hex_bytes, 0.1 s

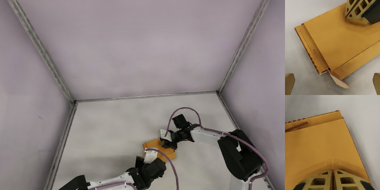R 82 830 377, -73 68 -2, -4 -1 100, 0. L 22 809 277, 20 70 69, 97 -3 -25, 90. Camera 884, -2 73 68, 100 3 0

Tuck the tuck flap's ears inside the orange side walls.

800800800800800800FFF800800800800800800090
